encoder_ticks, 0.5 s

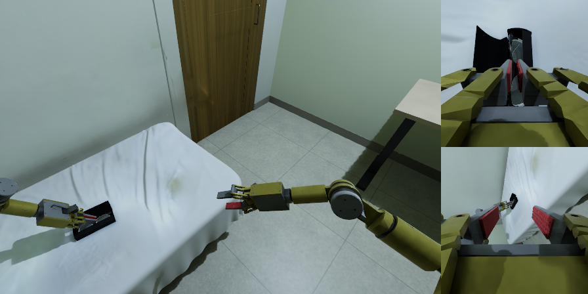R joints -76 74 -140 108 53 -46 -126, 448 -12 278, 20 88 -43, -4 -43 -90, 57. L joints -105 -60 94 -60 -63 68 78, 504 557 40, 29 -44 -85, -83 -55 0, 8. Torso joints 134. Base. Camera 59 0 888, 73 0 -68, 0 -100 0
1187,2885,460,3277,2646,1526,611,57,848,1368,3116,1361,1333,2826,2932,8,134,0,0,2048

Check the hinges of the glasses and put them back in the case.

1187,2885,460,3277,2646,1526,611,59,849,1363,3116,1370,1337,2816,2936,18,134,0,0,2048
